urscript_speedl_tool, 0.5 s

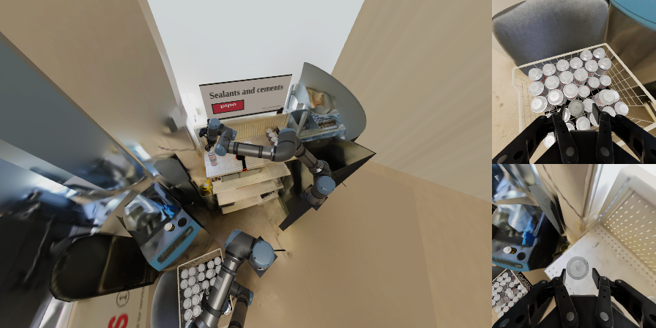R -294 856 779, -30 94 15, 45 0 89, 59. L -287 1484 -210, -47 88 1, 0 -1 100, 60. Camera 1072, 0 81 58, 100 0 0

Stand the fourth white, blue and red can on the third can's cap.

speedl(in_tool([-0.020, 0.000, -0.053, 0.00, 0.00, 0.00]), a=5) # right
rq_move(82) # right
speedl(in_tool([0.000, 0.000, 0.000, 0.00, 0.00, 0.00]), a=5) # left
rq_move(81) # left
